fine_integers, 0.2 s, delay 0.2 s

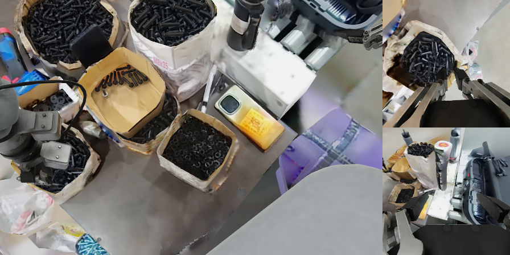R 294 -450 279, 74 31 -59, 37 -93 -2, 100. L 415 171 87, -14 10 -99, -80 57 17, 15. Camera 109 33 964, 24 -18 -95, -59 -81 0
29444,-45012,27941,-25996,-4854,-13094,10040,41496,17136,8724,14002,-27163,-2384,1491

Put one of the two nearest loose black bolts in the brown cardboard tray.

29444,-45012,27941,-25997,-4854,-13094,10040,41504,17041,8145,13442,-27456,-2435,1429
